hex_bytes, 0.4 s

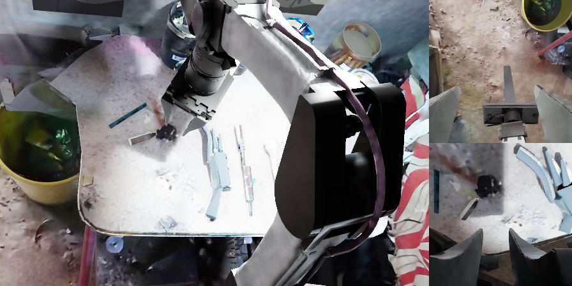R 126 635 326, 2 100 2, 89 -1 -46, 30. L -299 396 244, -6 89 46, 99 1 12, 87. Camera 711, 26 88 41, 96 -28 0

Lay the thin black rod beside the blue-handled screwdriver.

7AF60C81A7DD804969AC3800800800800800800000
